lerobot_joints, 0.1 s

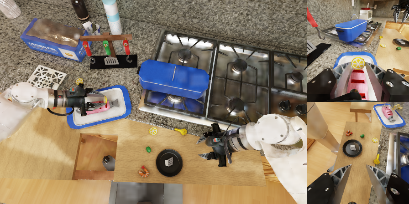R joints 45 -3 -37 -111 36 17 86, 303 -232 121, -5 53 -85, 99 11 0, 42. L joints -21 -31 48 -74 -80 -10 -58, 505 189 74, 23 -81 -54, -96 -27 1, 37. Camera 174 -56 849, 40 2 -92, 5 -100 0
{"right_j1.pos": 45.2, "right_j2.pos": -2.7, "right_j3.pos": -36.8, "right_j4.pos": -110.7, "right_j5.pos": 36.2, "right_j6.pos": 16.6, "right_j7.pos": 85.8, "right_grip.pos": 48, "left_j1.pos": -21.5, "left_j2.pos": -30.7, "left_j3.pos": 48.4, "left_j4.pos": -74.0, "left_j5.pos": -79.5, "left_j6.pos": -10.4, "left_j7.pos": -58.2, "left_grip.pos": 43}

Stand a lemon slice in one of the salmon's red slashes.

{"right_j1.pos": 45.2, "right_j2.pos": -2.7, "right_j3.pos": -36.8, "right_j4.pos": -110.7, "right_j5.pos": 36.2, "right_j6.pos": 16.6, "right_j7.pos": 85.8, "right_grip.pos": 49, "left_j1.pos": -20.2, "left_j2.pos": -31.2, "left_j3.pos": 48.1, "left_j4.pos": -73.8, "left_j5.pos": -80.0, "left_j6.pos": -11.8, "left_j7.pos": -57.6, "left_grip.pos": 31}
